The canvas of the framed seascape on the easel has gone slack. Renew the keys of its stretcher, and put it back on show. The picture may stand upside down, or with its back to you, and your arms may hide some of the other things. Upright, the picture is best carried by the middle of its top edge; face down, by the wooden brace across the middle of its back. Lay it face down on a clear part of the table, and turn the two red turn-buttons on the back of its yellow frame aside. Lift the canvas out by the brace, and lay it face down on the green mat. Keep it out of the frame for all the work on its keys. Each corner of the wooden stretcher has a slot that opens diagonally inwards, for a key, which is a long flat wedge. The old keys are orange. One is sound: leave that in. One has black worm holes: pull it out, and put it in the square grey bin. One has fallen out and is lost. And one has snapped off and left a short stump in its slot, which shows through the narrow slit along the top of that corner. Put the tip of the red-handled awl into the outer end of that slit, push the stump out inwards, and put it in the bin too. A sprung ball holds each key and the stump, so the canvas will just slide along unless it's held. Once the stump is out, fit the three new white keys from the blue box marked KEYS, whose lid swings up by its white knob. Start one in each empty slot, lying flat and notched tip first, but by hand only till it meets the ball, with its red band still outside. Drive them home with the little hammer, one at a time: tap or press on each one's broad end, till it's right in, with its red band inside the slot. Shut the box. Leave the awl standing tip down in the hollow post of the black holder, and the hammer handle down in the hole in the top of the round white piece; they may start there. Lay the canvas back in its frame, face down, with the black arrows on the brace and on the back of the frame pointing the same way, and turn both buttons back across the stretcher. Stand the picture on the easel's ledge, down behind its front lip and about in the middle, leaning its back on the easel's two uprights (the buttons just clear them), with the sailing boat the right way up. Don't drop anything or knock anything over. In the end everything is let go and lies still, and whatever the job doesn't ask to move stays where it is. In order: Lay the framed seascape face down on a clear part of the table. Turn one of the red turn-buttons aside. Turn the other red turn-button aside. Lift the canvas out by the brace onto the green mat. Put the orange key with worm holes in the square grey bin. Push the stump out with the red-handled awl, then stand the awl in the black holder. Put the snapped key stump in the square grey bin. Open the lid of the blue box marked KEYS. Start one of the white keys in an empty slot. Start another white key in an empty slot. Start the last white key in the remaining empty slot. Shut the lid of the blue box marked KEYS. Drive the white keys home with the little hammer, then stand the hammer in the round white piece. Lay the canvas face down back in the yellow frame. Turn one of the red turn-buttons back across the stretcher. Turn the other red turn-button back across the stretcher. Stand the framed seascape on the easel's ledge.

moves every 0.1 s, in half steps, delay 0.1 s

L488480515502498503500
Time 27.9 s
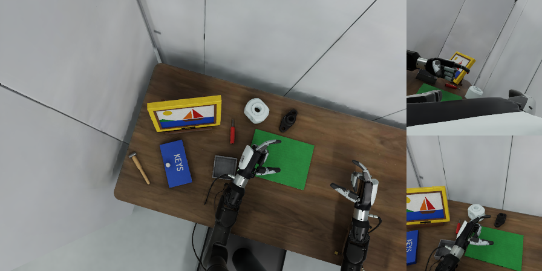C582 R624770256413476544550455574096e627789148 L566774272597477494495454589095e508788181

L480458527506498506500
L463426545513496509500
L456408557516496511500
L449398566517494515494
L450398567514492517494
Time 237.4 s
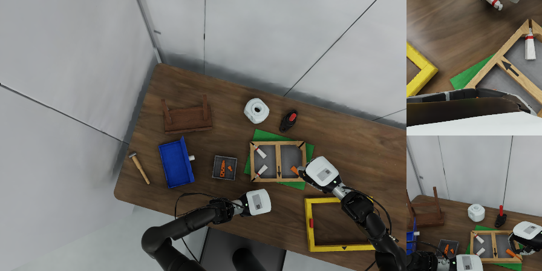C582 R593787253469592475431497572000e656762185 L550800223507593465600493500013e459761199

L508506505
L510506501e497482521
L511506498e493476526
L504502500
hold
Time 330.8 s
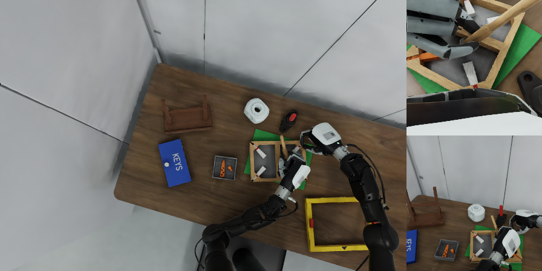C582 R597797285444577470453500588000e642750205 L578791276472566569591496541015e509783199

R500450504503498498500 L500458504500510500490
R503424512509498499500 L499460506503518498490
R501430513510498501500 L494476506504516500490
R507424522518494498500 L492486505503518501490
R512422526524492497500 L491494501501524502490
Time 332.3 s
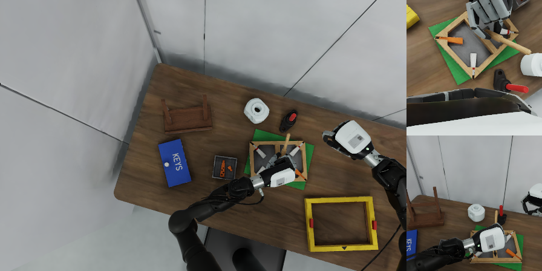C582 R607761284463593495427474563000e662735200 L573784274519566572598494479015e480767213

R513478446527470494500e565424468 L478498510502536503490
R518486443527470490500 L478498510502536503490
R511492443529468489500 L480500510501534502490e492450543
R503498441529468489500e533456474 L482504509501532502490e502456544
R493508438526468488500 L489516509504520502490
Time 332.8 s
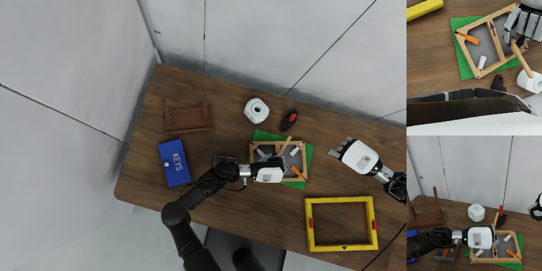C582 R610759272468594509412467535000e674725193 L569785273541567562586495449015e475758220

R489514438525468491500 L498524508503508501490
R481522441525470494500 L502518503
R475534442523470492500e509498487 L508508497
R465542449522472490500e500494500 L508500497
R458546453523472488500 L506496498
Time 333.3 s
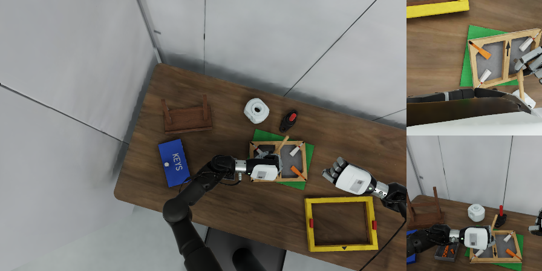C582 R607767258475594523404473506000e678724188 L567789275543567560583497444015e477756223

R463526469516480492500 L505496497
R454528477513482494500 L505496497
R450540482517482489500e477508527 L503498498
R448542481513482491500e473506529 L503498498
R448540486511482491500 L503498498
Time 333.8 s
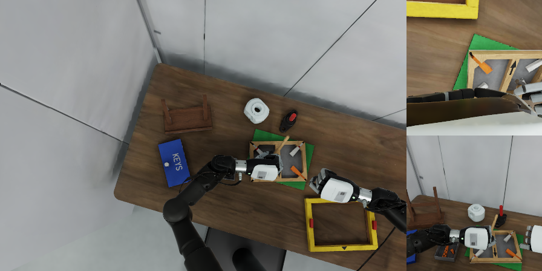C582 R600778253482593533402485488000e675726191 L567789275543567560583497444015e477756223

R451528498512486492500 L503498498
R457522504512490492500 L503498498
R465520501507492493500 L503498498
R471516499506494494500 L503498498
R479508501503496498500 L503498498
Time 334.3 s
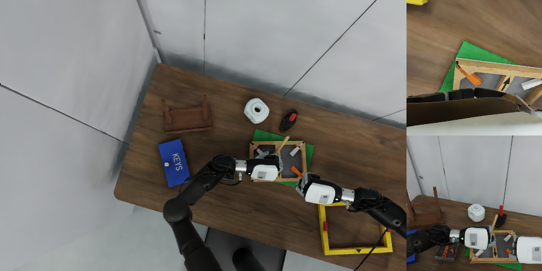C582 R592786252487591538402495479000e670729196 L567788275543567560583497444015e477756223

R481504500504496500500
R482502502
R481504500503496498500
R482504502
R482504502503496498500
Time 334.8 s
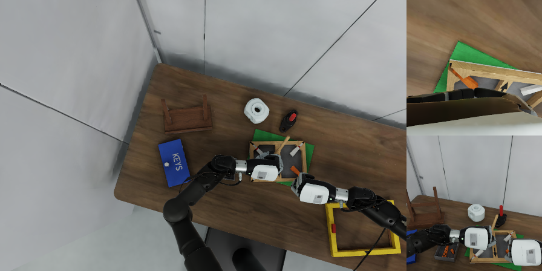C582 R589790253489591540403498477000e667730198 L567788274544567560583497444015e477756223

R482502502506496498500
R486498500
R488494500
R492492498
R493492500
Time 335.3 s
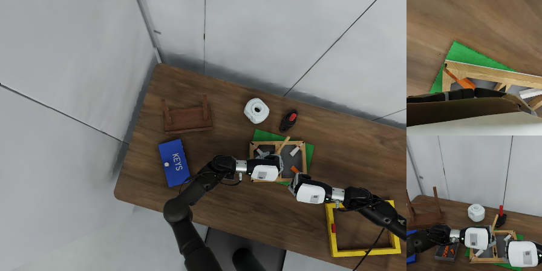C582 R587791253490590542403500476000e665732199 L568788274544567560583497444015e477756223

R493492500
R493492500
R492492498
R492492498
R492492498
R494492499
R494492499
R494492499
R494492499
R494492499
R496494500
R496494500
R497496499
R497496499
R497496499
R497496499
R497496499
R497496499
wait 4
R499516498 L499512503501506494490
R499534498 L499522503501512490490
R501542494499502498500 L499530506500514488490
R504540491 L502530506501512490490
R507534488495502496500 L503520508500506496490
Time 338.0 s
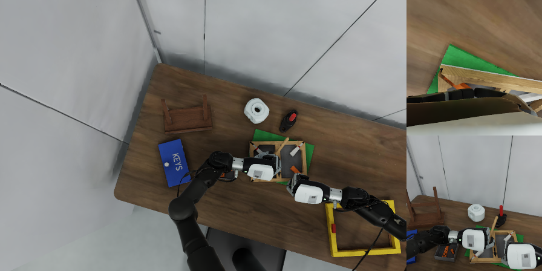C582 R587795252489590543403500475000e664734199 L567791274554562557577492436015e482758224

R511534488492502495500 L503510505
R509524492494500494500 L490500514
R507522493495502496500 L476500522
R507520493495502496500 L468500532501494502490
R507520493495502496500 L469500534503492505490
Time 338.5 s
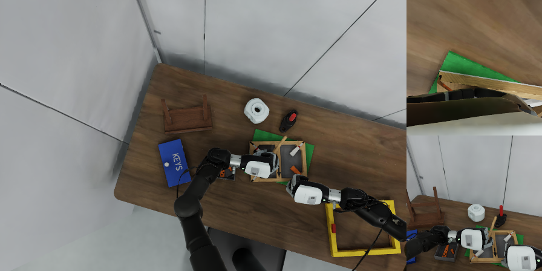C582 R587797252489590542403500475000e664736199 L566793276556562555575489435015e486758226

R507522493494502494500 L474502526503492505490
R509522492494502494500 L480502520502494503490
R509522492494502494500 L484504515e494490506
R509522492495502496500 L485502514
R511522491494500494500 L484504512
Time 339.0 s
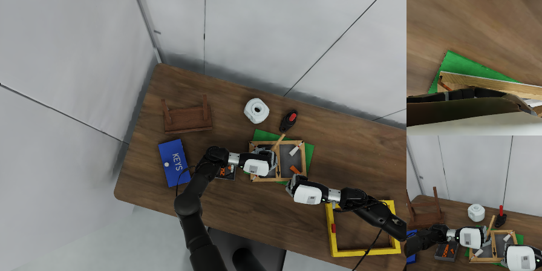C582 R586797252489590542403500476000e664736199 L565793278555561556576490436015e486756228

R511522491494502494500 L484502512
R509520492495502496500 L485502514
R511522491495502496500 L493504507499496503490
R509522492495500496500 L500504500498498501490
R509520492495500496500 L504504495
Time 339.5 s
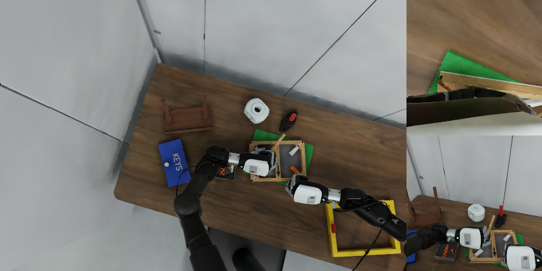C582 R586797252489590542403500475000e664736199 L565793278555561556576491435015e485755228

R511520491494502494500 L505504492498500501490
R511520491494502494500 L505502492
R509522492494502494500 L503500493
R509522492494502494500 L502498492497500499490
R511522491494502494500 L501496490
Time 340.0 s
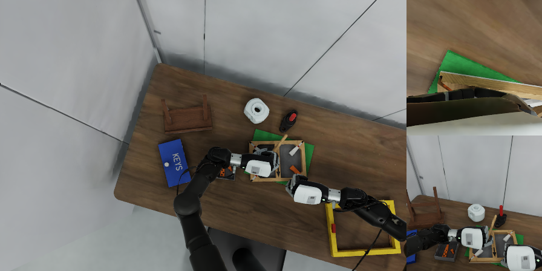C582 R586797252489590542403500475000e664736199 L567792277556561557576491435015e485755228

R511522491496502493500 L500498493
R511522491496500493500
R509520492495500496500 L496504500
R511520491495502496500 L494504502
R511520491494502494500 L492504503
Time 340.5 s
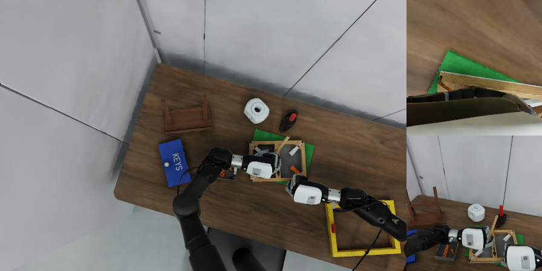C582 R586797252489590542403500475000e664736199 L568791276557561556575490435015e484755228

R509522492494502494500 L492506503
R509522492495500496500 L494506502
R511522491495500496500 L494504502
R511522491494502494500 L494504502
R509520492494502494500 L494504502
